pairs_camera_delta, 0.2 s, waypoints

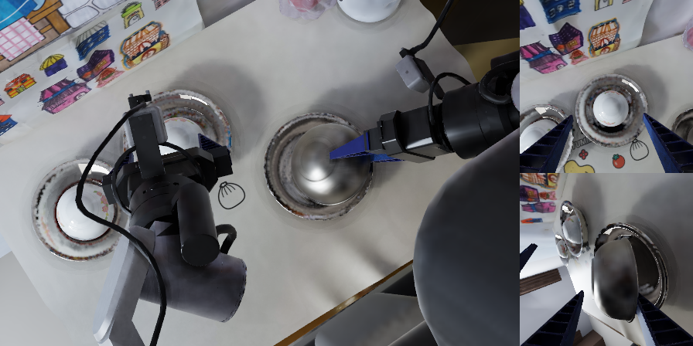R 123 -24 948, -78 14 61, 62 8 78, 63. L -124 -35 900, -16 -51 84, 97 -24 4, 92. Camera 1016, 0 -15 -99

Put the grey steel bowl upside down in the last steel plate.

R: position x=+2 y=+2 z=+4 rotation rx=+0.8 ry=+7.8 rz=-2.2 grip=+19 | L: position x=+0 y=+0 z=+0 rotation rx=+0.0 ry=+0.0 rz=+0.0 grip=-1
